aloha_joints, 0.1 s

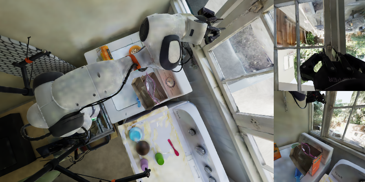R joints 24 7 -22 -97 -61 169 69, 785 67 660, 94 -14 -32, 17 98 6, 34. Camera 358 -79 1171, 3 7 -100, 92 -40 0
[0.417, 0.114, -0.385, -1.698, -1.073, 2.956, 1.203, 0.38]

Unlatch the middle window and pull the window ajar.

[0.358, 0.319, -0.395, -1.456, -1.070, 3.112, 1.176, 0.38]
